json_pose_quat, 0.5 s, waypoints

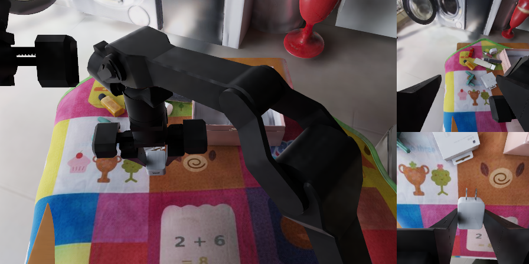R 315 58 79, 1 1 -100, 1 -100 -1, 31. L 355 219 279, 75 -4 -66, -5 -100 0, 86. Camera -18 -5 572, 63 -3 -78, -5 -100 0
{"right": {"position": [0.315, 0.058, 0.079], "rotation": [0.003, -1.000, -0.006, -0.003], "gripper": 0.031}, "left": {"position": [0.355, 0.219, 0.279], "rotation": [0.012, 0.911, -0.021, 0.413], "gripper": 0.086}}

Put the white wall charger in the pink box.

{"right": {"position": [0.416, -0.079, 0.103], "rotation": [0.001, -1.000, 0.022, -0.005], "gripper": 0.000}, "left": {"position": [0.356, 0.219, 0.279]}}
